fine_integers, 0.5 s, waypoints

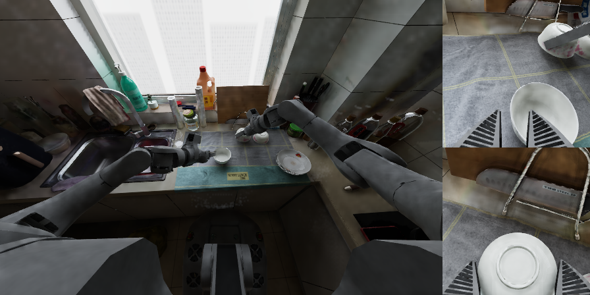R 674 -122 51, 52 23 -82, 41 -91 0, 99. L 491 82 77, 60 -40 -69, -34 -91 24, 33. Base. Head 0 50. Camera 50 25 650, 64 0 -77, 1 -100 0
67360,-12167,5105,-28211,-5972,-8835,9872,49092,8177,7706,25822,-3311,9967,3261,0,0,0,0,8656

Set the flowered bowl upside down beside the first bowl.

67293,-12191,4040,-28213,-5981,-8792,5850,50755,7196,5706,25829,-3317,9949,3434,0,0,1,0,8636
